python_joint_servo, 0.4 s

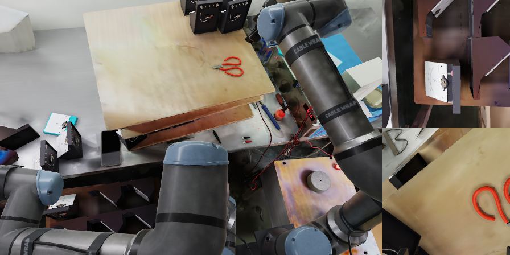R joints -80 -104 -70 -77 100 134, 678 -108 412, 30 24 -93, -83 55 -12, 88. L joints -16 -105 -100 -64 88 163, 300 648 142, 4 0 -100, -100 0 -4, 87. Camera 53 278 1027, 43 -16 -89, -19 -98 9
right.servo_j([-1.394, -1.807, -1.215, -1.341, 1.752, 2.335])
right.gripper.move(0.088)
left.servo_j([-0.287, -1.837, -1.745, -1.110, 1.532, 2.851])
left.gripper.move(0.087)

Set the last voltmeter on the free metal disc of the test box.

right.servo_j([-1.358, -2.007, -0.760, -1.608, 1.633, 1.778])
left.gripper.move(0.088)
